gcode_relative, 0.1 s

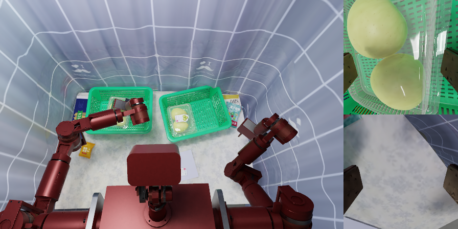R 334 -416 122, -1 -1 -100, -69 -72 1, 74. L 509 200 84, 21 37 -90, -13 -90 -41, 74. Camera 70 -26 1187, 35 -2 -94, -2 -100 2

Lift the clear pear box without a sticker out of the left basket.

T2 G91 G1 X3.0 Y-3.4 Z-2.2 A2.9 B-0.5 C-0.3 S74.0
